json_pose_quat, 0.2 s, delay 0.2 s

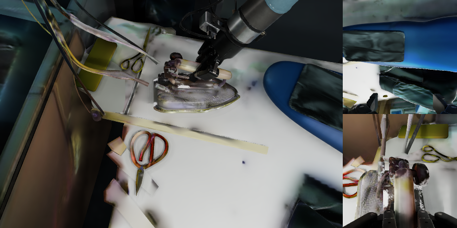R 496 -160 102, 36 -40 -84, -90 -39 -21, 29. L 370 368 436, 48 0 -88, 0 100 0, 88. Camera 948 -15 862, -38 -17 -91, -47 88 3
{"right": {"position": [0.496, -0.160, 0.102], "rotation": [0.061, 0.787, -0.550, 0.274], "gripper": 0.029}, "left": {"position": [0.370, 0.368, 0.436], "rotation": [0.246, -0.002, 0.969, 0.002], "gripper": 0.088}}

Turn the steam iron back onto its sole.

{"right": {"position": [0.504, -0.157, 0.101], "rotation": [0.191, 0.812, -0.520, 0.183], "gripper": 0.018}}
